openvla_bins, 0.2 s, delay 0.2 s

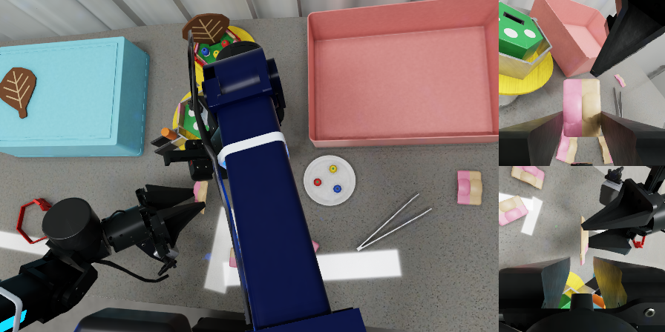R -63 16 562, -40 42 82, -88 6 -46, 27. L -92 56 597, 89 -37 28, 44 47 -77, 39. Camera 726, -21 -13 -97

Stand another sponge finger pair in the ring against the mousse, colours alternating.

126 130 133 128 128 128 79 128 128 128 128 128 128 0
